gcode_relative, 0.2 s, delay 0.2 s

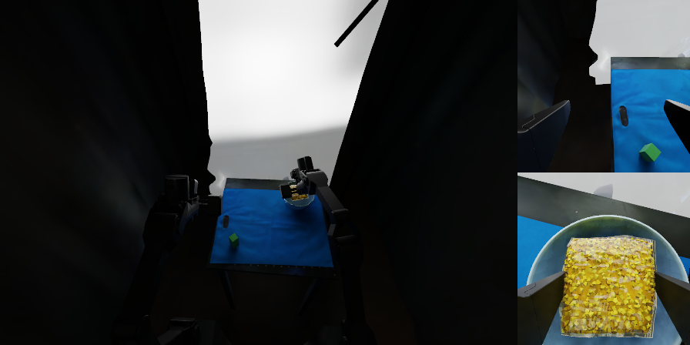R 570 -122 81, 48 11 -87, 22 -97 1, 78. L 355 250 285, 79 1 -62, 1 -100 0, 86. Camera -81 31 871, 69 3 -72, 4 -100 0

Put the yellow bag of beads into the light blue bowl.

T1 G91 G1 X-0.4 Y-0.4 Z-6.6 A0.0 B0.1 C-0.1 S72.0
